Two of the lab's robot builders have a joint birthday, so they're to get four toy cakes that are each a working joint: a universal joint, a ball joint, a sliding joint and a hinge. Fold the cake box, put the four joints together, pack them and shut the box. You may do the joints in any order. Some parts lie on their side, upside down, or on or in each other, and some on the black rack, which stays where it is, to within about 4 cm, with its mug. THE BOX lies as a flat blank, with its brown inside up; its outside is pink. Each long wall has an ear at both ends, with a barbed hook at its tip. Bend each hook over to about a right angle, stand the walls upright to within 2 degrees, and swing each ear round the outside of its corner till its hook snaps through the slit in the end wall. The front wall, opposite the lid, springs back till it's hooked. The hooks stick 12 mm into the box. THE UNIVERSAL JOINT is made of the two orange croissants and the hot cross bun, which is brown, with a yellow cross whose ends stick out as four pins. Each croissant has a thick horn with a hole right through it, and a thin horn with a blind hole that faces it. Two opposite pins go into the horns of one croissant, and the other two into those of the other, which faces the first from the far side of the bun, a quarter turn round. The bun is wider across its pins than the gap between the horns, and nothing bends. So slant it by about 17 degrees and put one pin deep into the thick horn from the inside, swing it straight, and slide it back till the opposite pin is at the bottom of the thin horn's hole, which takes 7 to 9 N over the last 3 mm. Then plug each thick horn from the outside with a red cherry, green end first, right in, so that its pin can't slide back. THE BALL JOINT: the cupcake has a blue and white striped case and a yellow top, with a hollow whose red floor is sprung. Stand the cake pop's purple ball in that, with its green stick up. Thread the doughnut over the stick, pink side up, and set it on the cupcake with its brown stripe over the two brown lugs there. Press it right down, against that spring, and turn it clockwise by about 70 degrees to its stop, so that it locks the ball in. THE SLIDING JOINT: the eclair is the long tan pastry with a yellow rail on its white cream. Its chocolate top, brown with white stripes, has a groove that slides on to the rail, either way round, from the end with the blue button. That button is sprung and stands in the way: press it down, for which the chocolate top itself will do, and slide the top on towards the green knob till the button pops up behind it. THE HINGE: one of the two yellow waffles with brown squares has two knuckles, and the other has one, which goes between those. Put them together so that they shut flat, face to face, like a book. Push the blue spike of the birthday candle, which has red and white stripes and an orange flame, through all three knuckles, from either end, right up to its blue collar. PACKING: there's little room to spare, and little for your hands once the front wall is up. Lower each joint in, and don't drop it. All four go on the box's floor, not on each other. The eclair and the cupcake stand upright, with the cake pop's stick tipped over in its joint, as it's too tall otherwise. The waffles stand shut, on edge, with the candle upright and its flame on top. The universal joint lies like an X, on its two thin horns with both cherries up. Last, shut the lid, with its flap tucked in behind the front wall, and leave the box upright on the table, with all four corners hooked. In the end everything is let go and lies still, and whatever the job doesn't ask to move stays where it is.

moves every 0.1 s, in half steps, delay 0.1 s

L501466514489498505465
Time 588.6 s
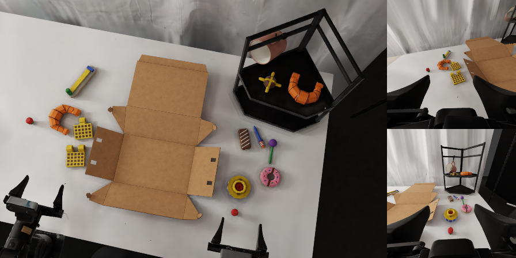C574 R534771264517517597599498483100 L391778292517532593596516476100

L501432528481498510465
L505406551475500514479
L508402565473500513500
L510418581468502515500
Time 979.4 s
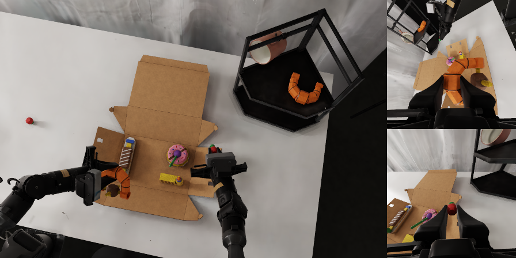C574 R514778317480549585598516514021 L447761297573562528489551415036

R435464488510480525490 L497492506
R431464481507476527490 L497492506
R424464473507472529490 L497492506
R438470476506478525490 L500494504
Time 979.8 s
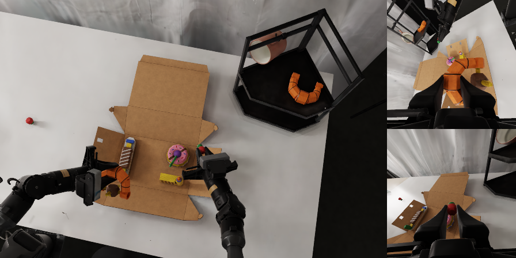C574 R503774315463542583592530526021 L447761297573562528489551415036

R433470467504474524490 L500492504
R427468461501472528490 L498492504
R441472464500476524490 L497492506
R436474458498474524490 L497492506
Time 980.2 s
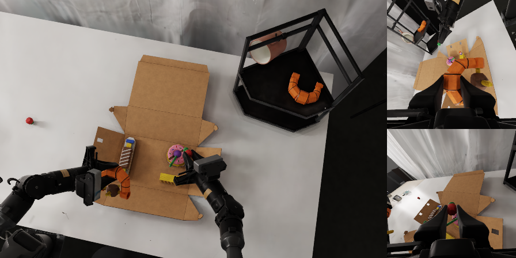C574 R493770311448536578583542536021 L447761297573562528489552415036

R433472449495472528490 L498492504
R444476456496476522490 L500494504
R443476448494472524490 L500494504
R440478440490468523490 L498492504
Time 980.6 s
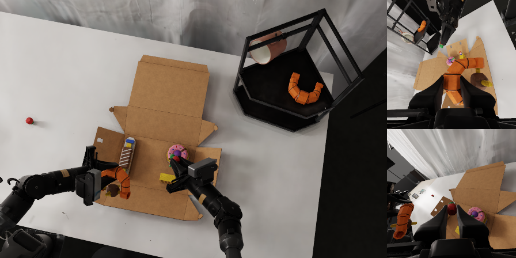C574 R485768306436531570573553544021 L447761297573562528489552415036

R451480451492476519490 L497492506
R449482443490472519490 L497492506
R446482432488470521490 L498494504
R442480418482464524490 L500492504
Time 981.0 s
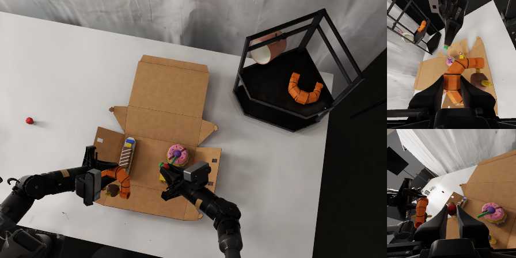C574 R477766299423527558560563549021 L447761297573562528489552415036

R442482414478462524490 L500492504
R460484434484472517490 L498494504
R468486439485474513490 L497494506
R474488441487476511490 L497492506
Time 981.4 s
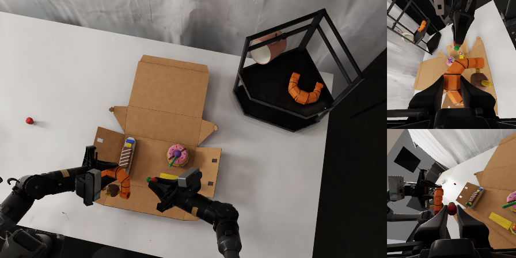C574 R470764289413524543545574550021 L447761297573562528489552415036

R474488441485478511490 L500492504
R479490450489480509490 L500494504
R477492464491486507490 L500492504
R474494473495490506490 L497492506
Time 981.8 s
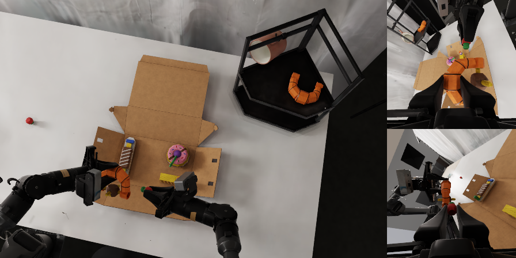C574 R467763283408522533537580548021 L447761297573562528489552415036

R476498482496492504490 L497492506
R477498488498494504490 L497492506
R481500492496496504490 L500494504
R480500494 L500494504
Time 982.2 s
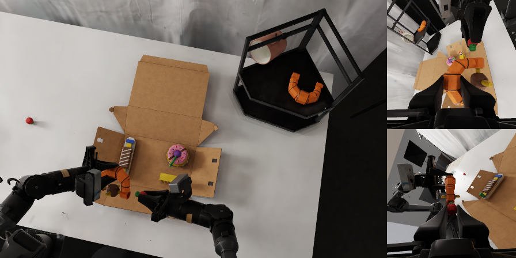C574 R463763280407521529533581548021 L447761297573562528489552415036

R482500496 L500492504
R488500499 L497492506
R494500501 L497492506
L497494506
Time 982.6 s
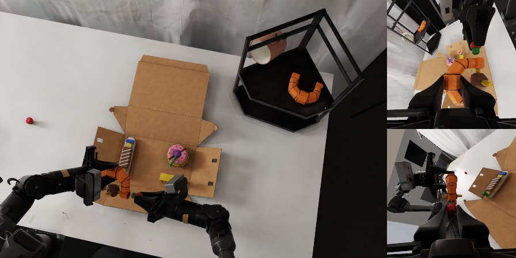C574 R461764279406521528533582547021 L447761297573562528489552415036

L500494504
L500492504
L500492504
L497494506
L497492506
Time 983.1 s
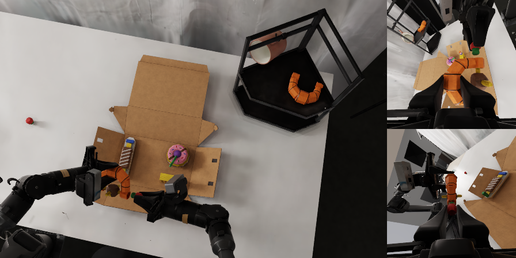C574 R461764280406521528533582547021 L447761297573562528489552415036

L498492504
L500494504
L500494504
L498492504
L497492506
L497494506
L500492504
L500494504
L500492504
L497492506
L497492506
L498492504
L500494504
L500494504
L498492504
R496502498 L497492506
R494504495498500500490 L498492504
R490504497 L500494504
R488506499 L500494504
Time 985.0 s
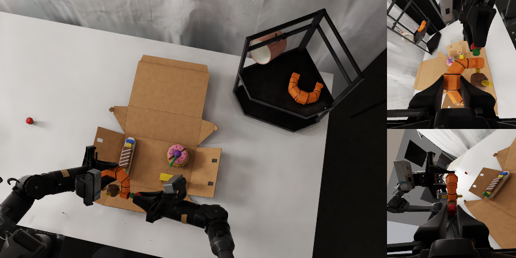C574 R460764279406521528533582547021 L447761297573562528489552415036

R492506501 L498492504
R498504502 L497492506
R500506502 L497494506
R500506502 L500494504
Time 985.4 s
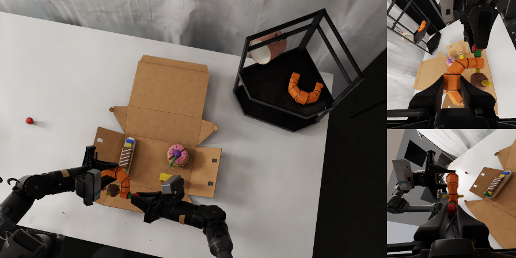C574 R459764279406521528533582547021 L447761297573562528489552415036

R500506502 L500492504
R500506500 L500494504
R500506502 L497492506
R500506502 L497492506
R500506502 L498494504
R500506502 L500492504
R500506502 L500494504
R500504500 L498492504
L497492506
L497494506
L500494504
R496502502 L500492504
R490502503 L498492504
R485504505 L497492506
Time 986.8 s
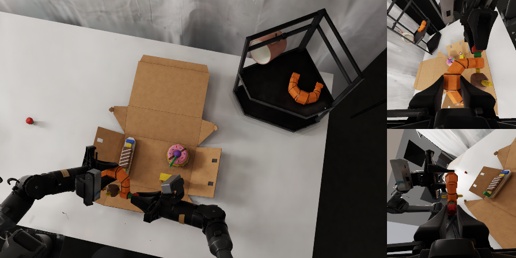C574 R458765279406522528533582547021 L447761297573562528489552415036

R485502507 L498494504
R485502505 L500492504
R483500504 L500492504
R486500501 L502490500500498496490
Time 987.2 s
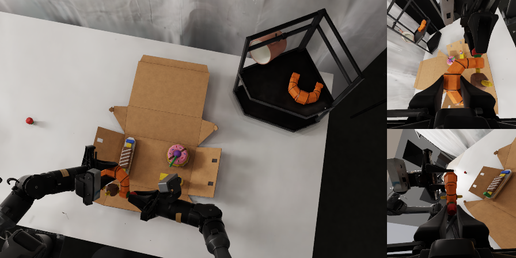C574 R456766280407522529534582546021 L446762297573563529489552415036

R490498499 L504488498
R494498497 L506488497499500494490
R494498495 L507486495497500494490
R494498495 L507488495499500494490
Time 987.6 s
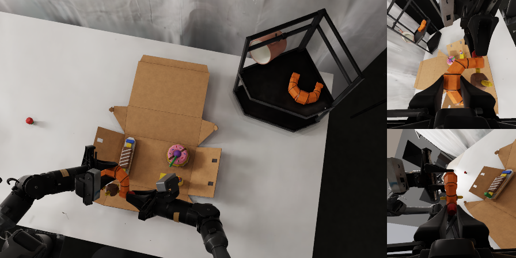C574 R455766281407522529534582546021 L446762297573562529489552416036

R494498495 L507488495497498494490
R496498496 L504490498498498496490
R498498496 L504490498
R498498498 L502492500500498496490
R500498498 L502492502502498498490
L502492502
R500496498 L502492502
R498496496 L502492502
R498496496 L502492502
R498498496 L502492502
R500496498 L502492502
R500496498 L502492502
R500498498 L502494502
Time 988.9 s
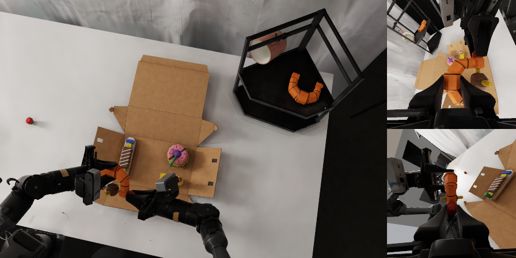C574 R455766281407522529534582546021 L446761297573562529489553416036

R498498496 L500494502
R498498496 L500496502
R498498496 L500496502
R500498496 L500496502
R500498496 L500496502
R500498496 L500496502
R498498496 L500496502
R498498496 L500496502
R499500494
R498500496
R498500496498498502523
R500500496498498502523
R500500496498498502518
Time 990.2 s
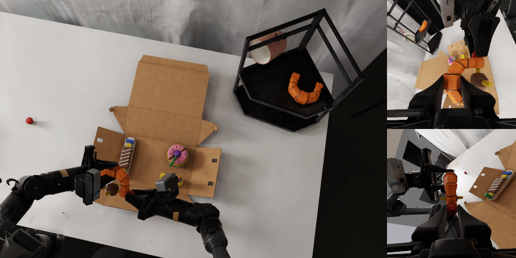C574 R455766281407522529534582546041 L446761297573562530490553416036

R499498494
R499498494
R498498496
R500500496
R527494489
R552490479
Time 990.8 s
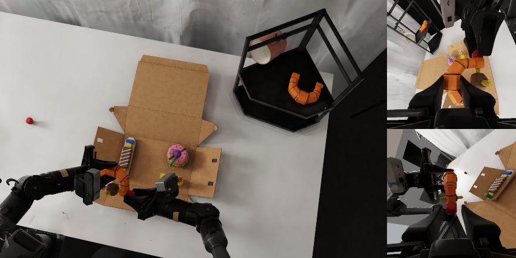C574 R456765281407522529533582546043 L446761297573562530490553416036

R571486475500500500500
R575484471
R560482506508508497500
R542482538515514495500
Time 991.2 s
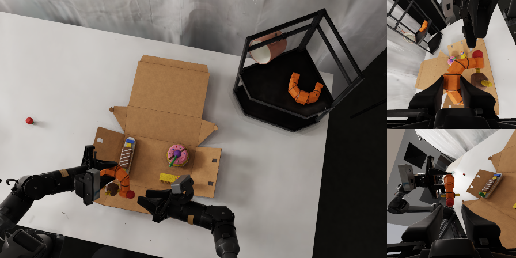C574 R467763280407522531535581547043 L446761297573562530490553416036

R529484553517518496500
R530480567521522492500
R534482580521526492500
R535486578519526492500
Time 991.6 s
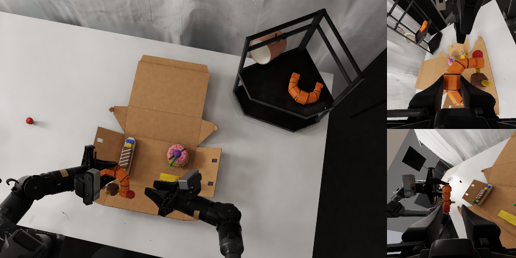C574 R472759289412521542542574552043 L446761297573562530490553416036

R541486578519528492500
R545484579519530490500
R545484575517528490500
R549482575517528490540
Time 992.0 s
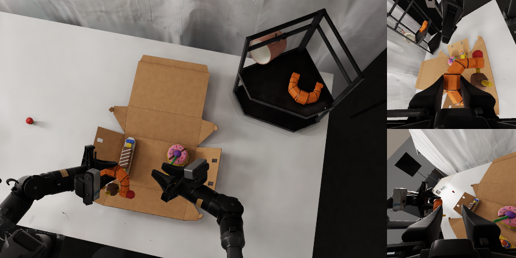C574 R477757301420520556553566553043 L446761297573562530490553416036

R553482577517528490540
R551482571515528489540
R556482570513528489522
R560482570513530489509
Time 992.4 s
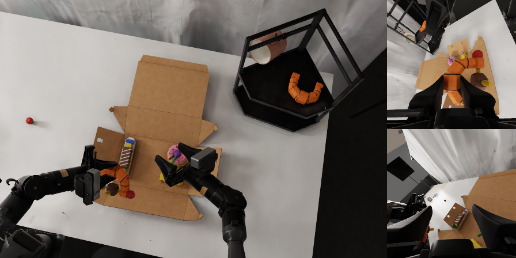C574 R484754313429519568564558550097 L446761297573562530490553416036

R558482568513528489500
R562482566513530487500
R568482567511530487500
R568482561511530487500
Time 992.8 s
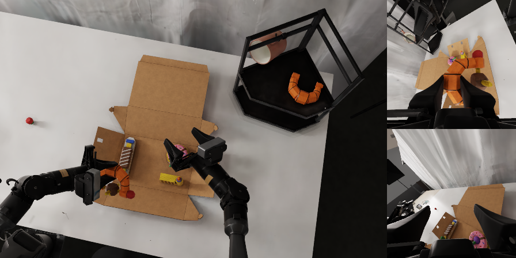C574 R493751324442517579575550544098 L446761297573562530490553416036

R571484559509530487500
R575484559509530487500
R573484555507530487500
R577484552507530487500
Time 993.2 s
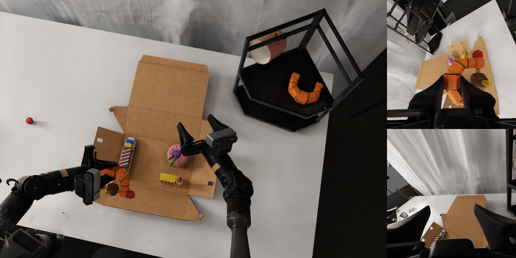C574 R504748333456517588584542534098 L446761297573562530490553416036

R582484550506532484500
R580484548505530486500
R584486544503532486500
R586488543501532486500
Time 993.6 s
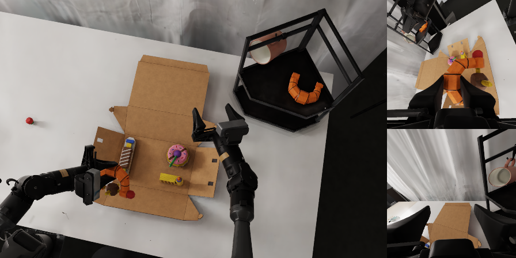C574 R515746341471516594591534522098 L446761297573562530490553416036

R585488538499532486500
R589490537497532486500
R591490533497532486500
R592492529497530488500
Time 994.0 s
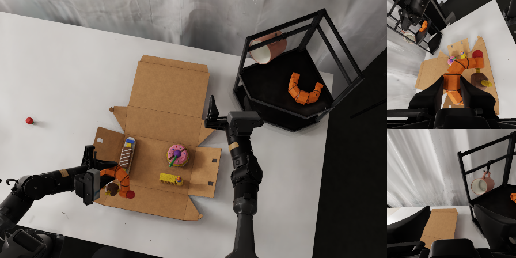C574 R528744348489519598596526506098 L446761297573562530490553416036

R592496525493530487500
R594498523491530487500
R590498521491530489500
R593500515489530489500
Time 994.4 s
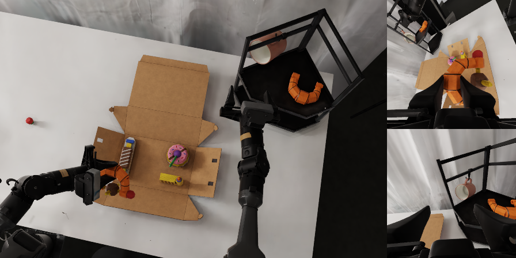C574 R542744352506522597598519490098 L446761297573562530490553416036

R595504511485530490500
R592506509485528490500
R592510505481528492500
R594516501479526492500
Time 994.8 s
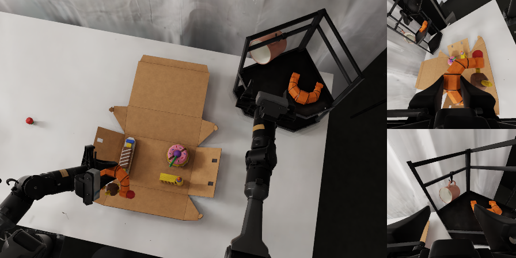C574 R556745355522529593596513473098 L446761297573562530490553416036

R587516498478522494500
R585522494474520497500
R585528490468520499500
R569524489472516499500
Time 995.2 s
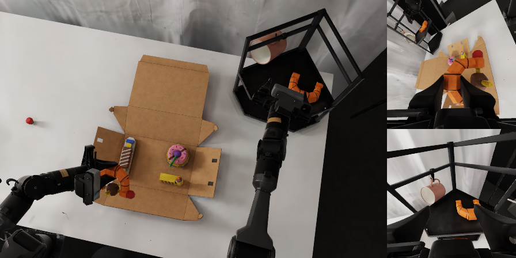C574 R570749355533541585592506461098 L446761297573562530490553416036

R562530484468510503500
R556532483465504505500
R544528486471502505500
R532530483471494509500
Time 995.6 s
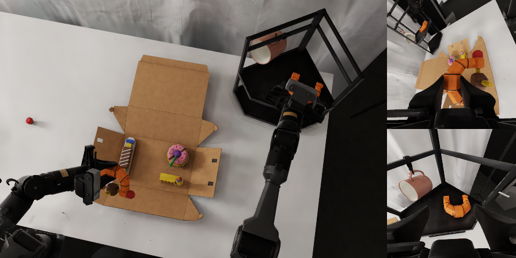C574 R578754353535557575591500457098 L446761297573561530490553416036

R524530484471488511500
R517522486475488510500
R513520493483492506500
R510518501490494503500
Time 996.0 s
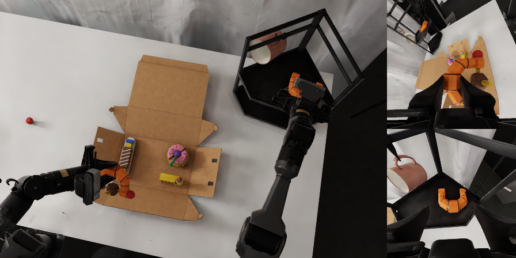C574 R581758352527568568593499463098 L446761297573561530490553416036

R510514505494496501500
R510514505
R510512505498498502500
R512510505498498502500
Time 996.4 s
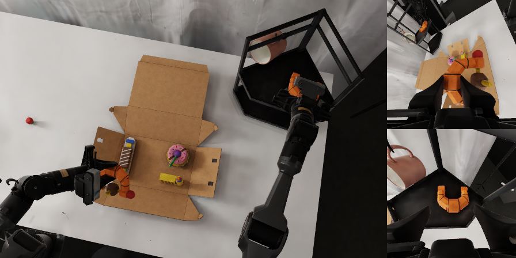C574 R581762353525570566594499466098 L446761297573561530490553416036

R512508503498498502500
R510502499
R508498497
R508494497
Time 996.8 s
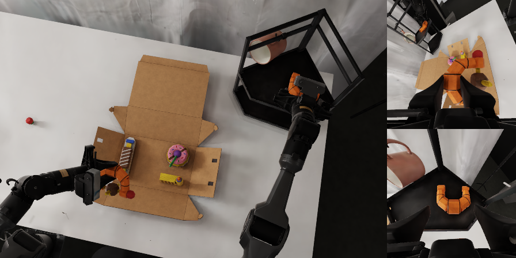C574 R581764354523572566594500467098 L446761297573561530490553416036

R508494497
R508494497
R509496495
R509496495
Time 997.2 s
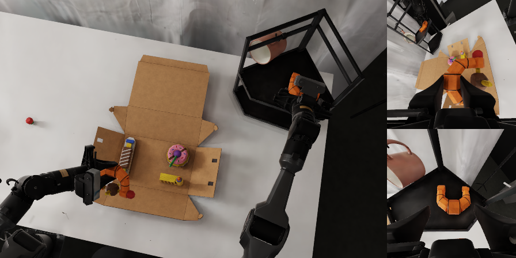C574 R582763354523571566594500467098 L446761297573561530490553416036

R509496495
R509496495
R509496495
R509496495
R506496497
R504496498
hold
R500496498
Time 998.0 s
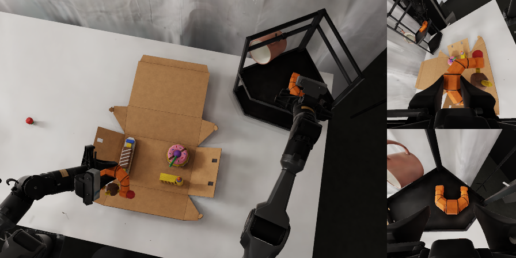C574 R582763354524571566594500467098 L446761297573561530490553416036

R500496498
R500496500
hold
R500496500
R500496500
R500496500
R500496500
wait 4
R502504504
R503510510500502500500
R503514512
R503518514498504502500
R503518514
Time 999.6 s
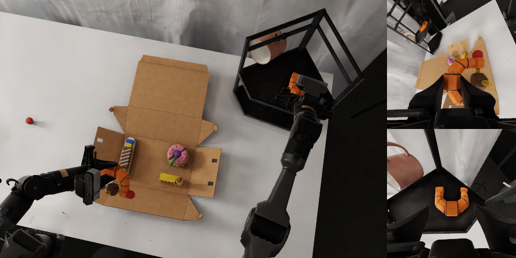C574 R583764355524571566594500466098 L446761297573561530490553416036

R501518514500504500500
R497516512
R497512510
R497508510
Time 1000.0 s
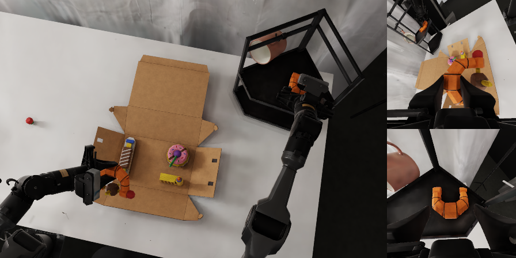C574 R584766356525572565593501464098 L446761297573561530490553416036

R495506510
R495502508
R495500508
R497500508
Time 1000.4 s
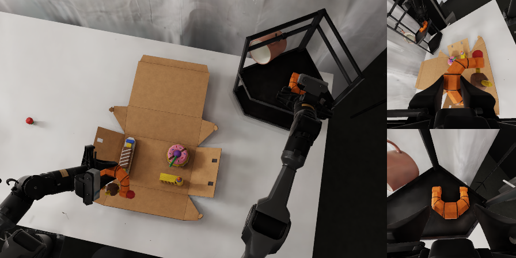C574 R584766356525572565593501464098 L446761297573561530490553416036

R497500508
R497500508
R495502508
R495502508
R495502506
R497502506
R498504504
R498504504
R498502504
R498502504
R498502504
R498502504
R498502504
R498502504
hold
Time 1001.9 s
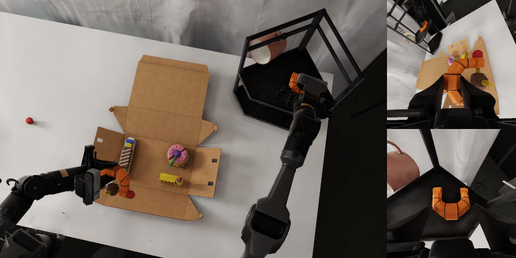C574 R584766357525572565593500464098 L446761297573561530490553416036

hold
hold
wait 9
R502506504
R503510508
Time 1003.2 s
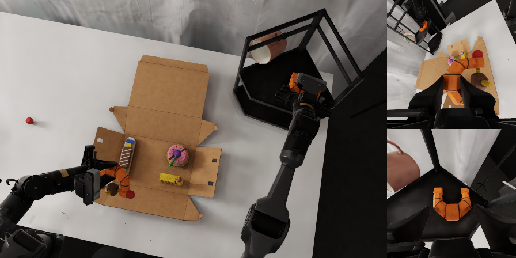C574 R584767357525571565593500464098 L446761297573561530490553416036

R505514513
R507510515
R505504511
R503502508
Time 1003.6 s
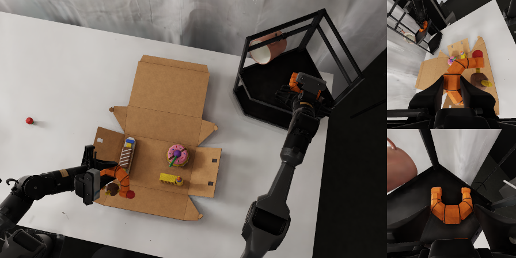C574 R585770359525572565593500464098 L446761297573561530490553416036

R503502510
R503500510
R505502511
R505504511
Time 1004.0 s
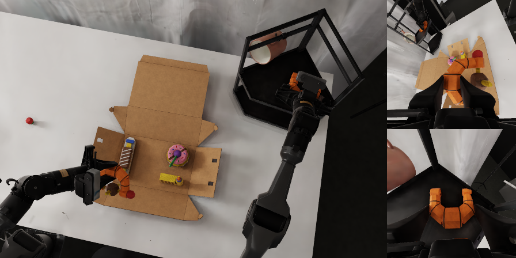C574 R585771361525572565593500464098 L446761297573561530490553416036

R503502508
R502498504
R500496502
R500494500
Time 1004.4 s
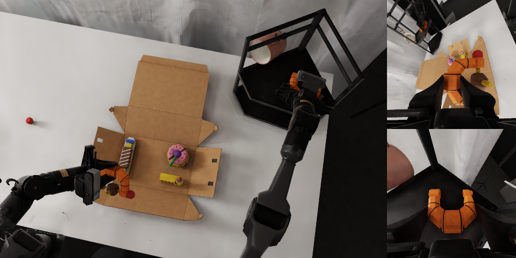C574 R585772361525572565593500464098 L446761297573561530490553416036

R500494502
R500494500
R500494500
R498496500
R498496500
R498496500
R500496500
R500496500
R500496500
R500496500
R500496500
hold
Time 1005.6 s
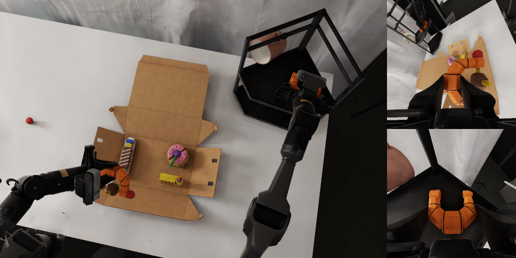C574 R586772362525571566593500464098 L446761297573561530490553416036

hold
hold
R498500498498500500460
R498502498498500500460
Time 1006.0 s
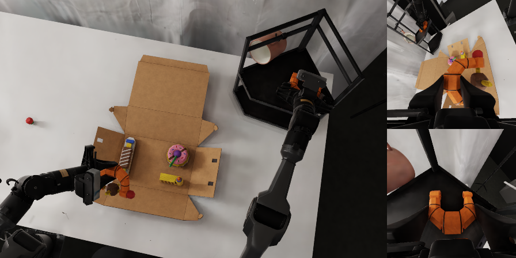C574 R586771362525571566593500464096 L446761297573561530490553416036

R500502498498500500460
R500502498498500502460
R500502498498500502460
hold
